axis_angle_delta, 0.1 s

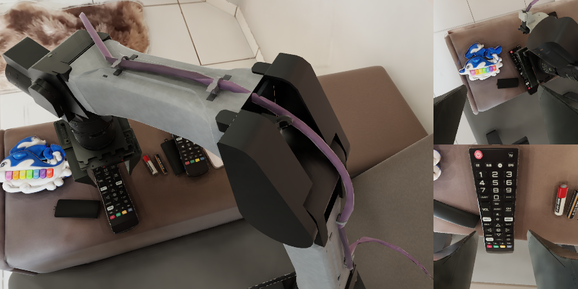R 290 51 58, 7 4 -100, 16 -99 -3, 56. L 341 206 280, 56 -44 -70, -31 -90 32, 82. Camera 68 5 578, 39 -26 -88, -30 -94 15

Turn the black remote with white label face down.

right position: 0.0 0.6 0.1; rotation: 0.99 -0.03 -0.14 0.8; gripper: 5.6
left position: 0.0 -0.1 0.5; rotation: -0.41 -0.90 -0.18 1.4; gripper: 8.2
